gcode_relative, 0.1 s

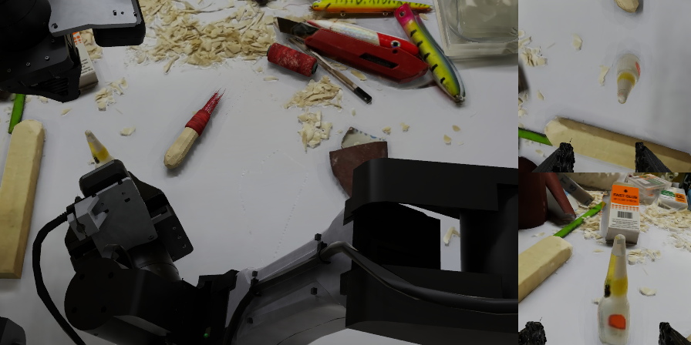R 184 149 87, 86 43 -27, 47 -88 8, 54. L 265 180 175, 4 -15 -99, -96 -27 0, 32. Camera -112 -1 739, 44 0 -90, -1 -100 0

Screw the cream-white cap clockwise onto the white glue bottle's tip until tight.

T1 G91 G1 X0.0 Y0.0 Z0.0 A-0.1 B0.1 C0.2 S54.0
T2 G91 G1 X0.0 Y0.0 Z0.0 A0.0 B0.0 C0.0 S32.3
